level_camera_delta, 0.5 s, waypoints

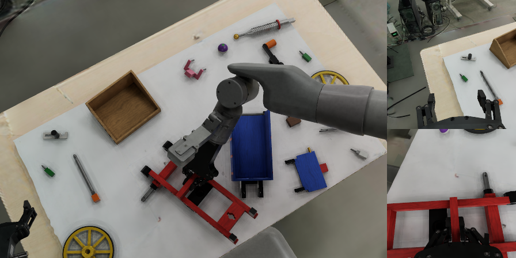R -6 995 197, -38 71 -60, -77 12 63, 12. L -359 844 106, -21 58 78, 97 1 26, 70. Camera 1038, 0 95 31, 100 0 0

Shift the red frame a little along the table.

R501500502499499500515
